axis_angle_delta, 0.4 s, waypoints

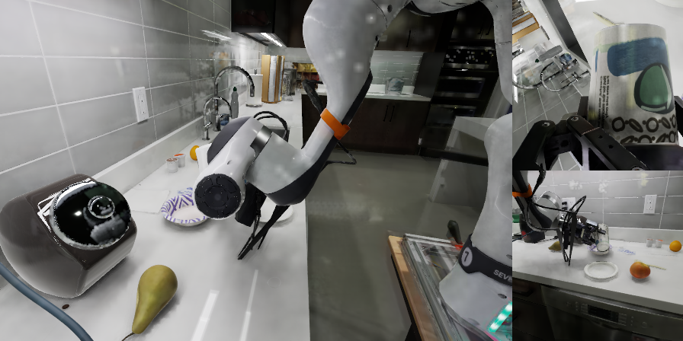R 607 -114 116, 31 -88 -35, 33 44 -84, 77. Camera 368 491 422, 22 -89 -40, -97 -26 4

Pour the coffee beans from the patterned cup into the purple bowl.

position: 1.6 -0.5 -0.9; rotation: -0.31 0.88 0.36 22.8; gripper: 7.6
